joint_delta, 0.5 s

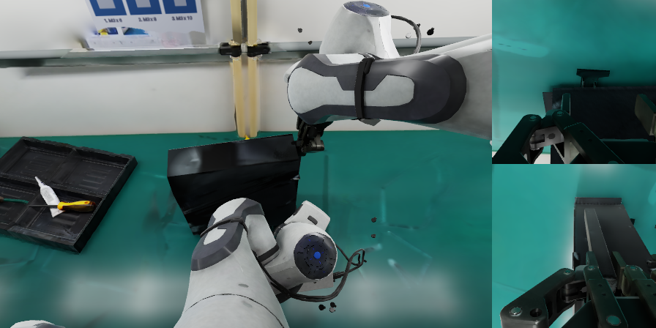R joints 40 -5 -21 -127 7 131 -83, 516 -129 272, 11 17 -98, -99 -11 -13, 19. L joints 61 -37 -119 -138 -1 168 -73, 387 -78 78, 54 7 -84, -12 99 0, 67. Camera 9 -13 795, 66 3 -75, 0 -100 -3

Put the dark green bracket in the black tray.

R505496509515492487515481 L500500500501501499500501
